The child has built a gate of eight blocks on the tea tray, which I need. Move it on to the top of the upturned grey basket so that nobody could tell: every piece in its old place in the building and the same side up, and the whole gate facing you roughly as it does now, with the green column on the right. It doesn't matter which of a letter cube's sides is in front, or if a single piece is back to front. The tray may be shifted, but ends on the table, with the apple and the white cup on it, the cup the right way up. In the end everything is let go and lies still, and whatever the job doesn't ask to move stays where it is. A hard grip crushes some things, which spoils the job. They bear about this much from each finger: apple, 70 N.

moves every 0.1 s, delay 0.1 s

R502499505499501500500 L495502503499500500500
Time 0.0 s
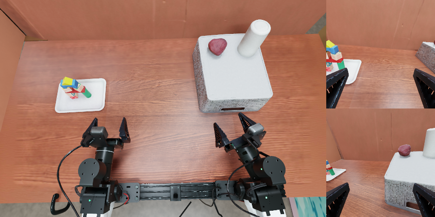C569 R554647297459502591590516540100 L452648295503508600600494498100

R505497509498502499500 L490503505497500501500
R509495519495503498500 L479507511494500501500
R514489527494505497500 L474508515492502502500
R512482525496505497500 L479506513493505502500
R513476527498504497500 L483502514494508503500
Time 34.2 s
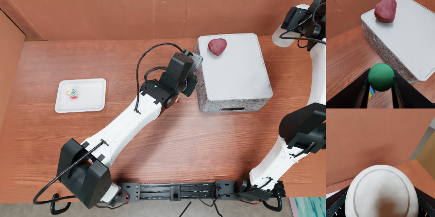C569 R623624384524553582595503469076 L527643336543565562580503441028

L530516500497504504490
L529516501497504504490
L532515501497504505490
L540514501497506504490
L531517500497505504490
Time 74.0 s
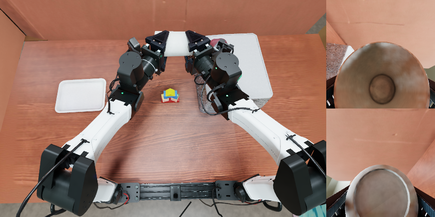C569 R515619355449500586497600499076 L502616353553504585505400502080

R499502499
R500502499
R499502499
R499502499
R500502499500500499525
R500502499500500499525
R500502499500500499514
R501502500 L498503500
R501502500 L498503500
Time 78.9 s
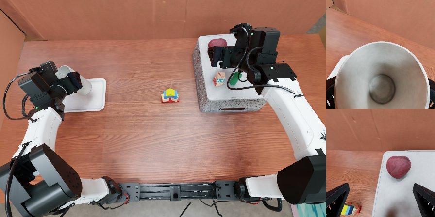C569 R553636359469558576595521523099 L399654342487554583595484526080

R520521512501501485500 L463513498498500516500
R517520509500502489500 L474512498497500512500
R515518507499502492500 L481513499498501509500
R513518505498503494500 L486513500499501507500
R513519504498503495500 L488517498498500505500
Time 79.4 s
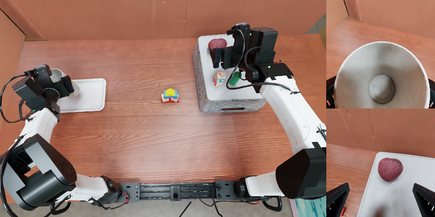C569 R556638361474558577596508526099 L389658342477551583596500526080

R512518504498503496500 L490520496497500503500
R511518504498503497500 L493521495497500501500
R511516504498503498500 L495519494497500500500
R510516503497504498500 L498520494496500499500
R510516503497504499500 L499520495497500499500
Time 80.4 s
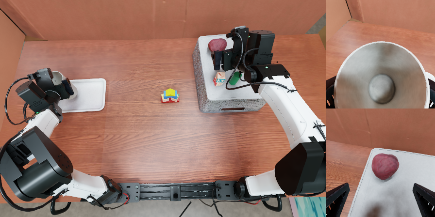C569 R559643362479561576597504524099 L386663342475550583596504526080

L500512495497500498500
L500512495497500498500
L500512495497500498500
L500511495
L501509496
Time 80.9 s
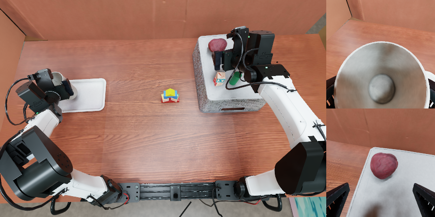C569 R559643362479561576597503524099 L385665342475551582596504527080

L502505498
L502502500
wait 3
L501501501
L501502501
L501505501
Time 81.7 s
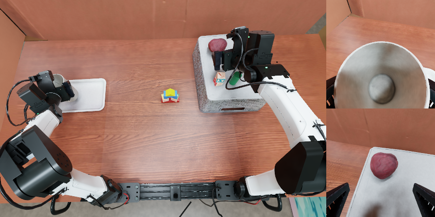C569 R559643362479561576597503524099 L385667341475553581596504527080

L501506500
L501507501
L500506501
L500505502
L500505502
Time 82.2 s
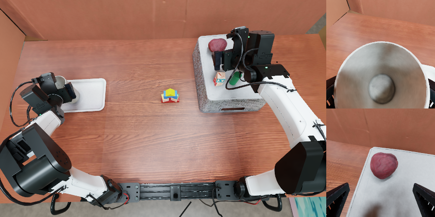C569 R559643362479561576597503524099 L386670341476553581596503526080

L500508501
L501510500
L501513499
L501515498
L502516498
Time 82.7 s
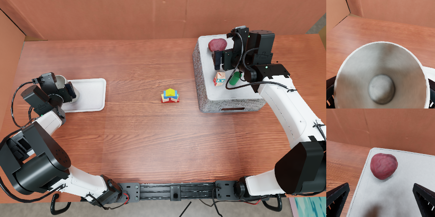C569 R559643362479561577597503524099 L385670342475550583596504526080

L502517497
L500500500500500500500
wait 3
R500503503
R500505507
R499512518
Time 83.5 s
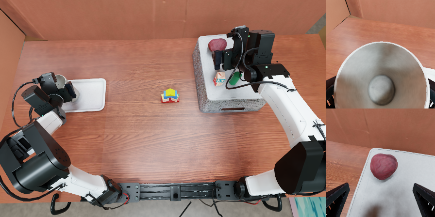C569 R559643363479561576597503524099 L385670342475549584597505526080

R499517528
R497522534
R496524535
R496515523
R495511519
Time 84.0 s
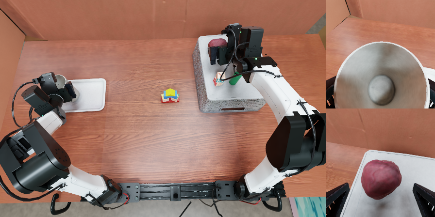C569 R559653375479563575597504523099 L385670342475549584597505526080

R494507519
R495507519
R496510515
R497506508
R497501505
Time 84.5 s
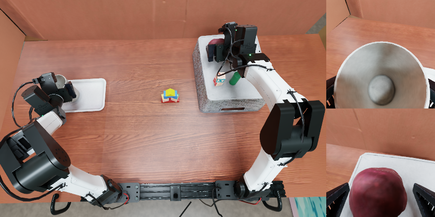C569 R558657381479562575597504523099 L385670342475549584597505526080

R497497503502500500495 L500500500500500500521
R497497503502500500495 L500500500500500500521
R498498503502500500492 L498496502502500501512
R497498502502500500492 L498496502
R498500501501500500492 L498496502
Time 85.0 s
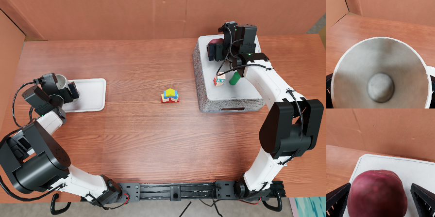C569 R558656382479561577597504523089 L385671342476550583597504526100

R498502500500500500492 L499498501
R499502500500500500492
R500502499499500499492
R501503499499500499492
R502502500499500499492
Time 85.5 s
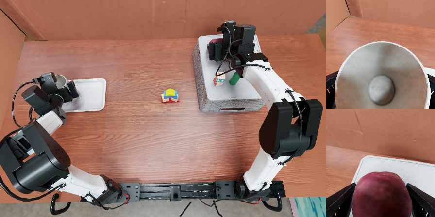C569 R557656382479560577597504524075 L385670342475549584597505526100

R503502500499501499492
R502502500499500499492
R502502500499500500495
R501502499500500500495
R500498500500500500506 L502499496
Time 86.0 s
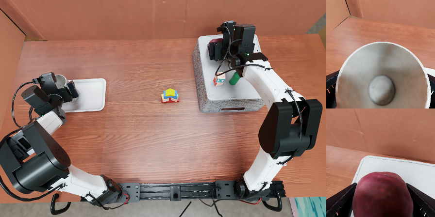C569 R557656382479560577597504524073 L385670342475549584597505526100

R500494501501500500500 L502497493
R500486502 L505491483
R500479503503500500500 L507483478
R500479503504500500500 L506478482
R499473504504500501500 L505476486502501503500
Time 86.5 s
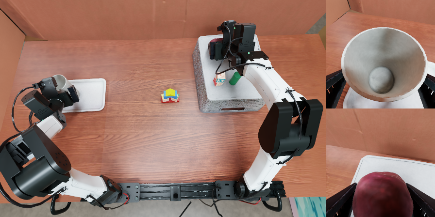C569 R557655382480562576597504523073 L386670336476551583596503527100

R498470503504499501500 L507481485
R498467504505499501500 L507484484
R498469503505499501500 L505483487
R498474502505499501500 L504485491
R499474501504499501500 L504488493
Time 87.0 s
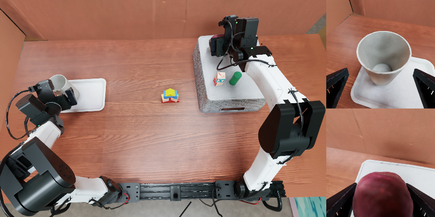C569 R557650383480562576597504523073 L388666331475550583596503527100

R499474500503499501500 L505490493
R498471500504499501500 L504490493
R498472500504499501500 L504489493
R498475499503499501500 L503490495
R498475499503499501500 L503491496
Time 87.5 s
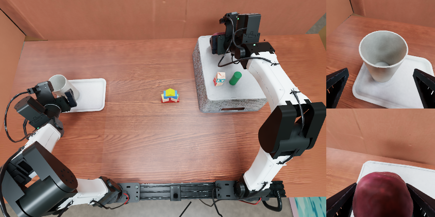C569 R557647382480564574597504522073 L388665329476550583596503526100

R498476500504499501500 L502492498
R498479501505499501500 L502492498
R499481501505499501500 L502492498
R499482500504499501500 L502492498
R498482500504499501500 L502492499
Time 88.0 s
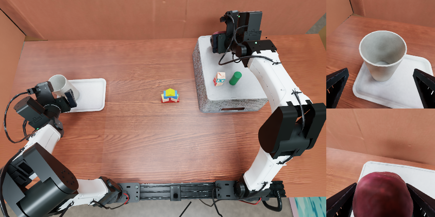C569 R557646382480564574597504522073 L389664329476550583596504526100

R498482500504499501500 L501496499
R498483500504499501500
R498484500504499501500
R499486499503499501500
R499486499503499501500
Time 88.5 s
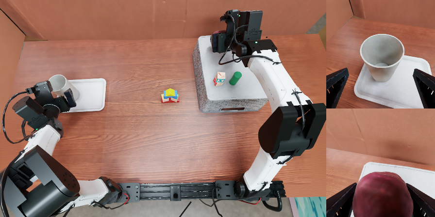C569 R557645382480563575597504522073 L389662328476549583597505526100

R499487499503499501500
R498489499
R498492499
R499496500
hold
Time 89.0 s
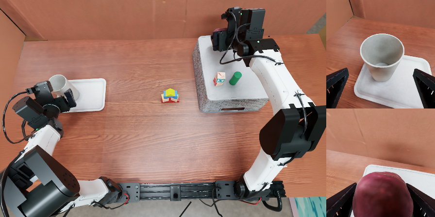C569 R557642382479561576597504523073 L389663328476549583597505526100

hold
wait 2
R495503498 L504498498501501500500
R489504496501499500500 L507496495501503500500
R478509490500497500500 L515489489502507500500
R467516483499495500500 L520483486503511500500
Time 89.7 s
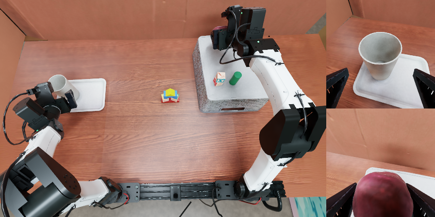C569 R555639383478557579597503525073 L391662326478550584597504524100

R469523481497496500500 L520483488503511500500
R469527481496496500500 L523482488504513501500
R469529480495497500500 L527484486504514500500
R467529479496497501500 L530482483504516500500
R474525482496498500500 L524484489504513501500
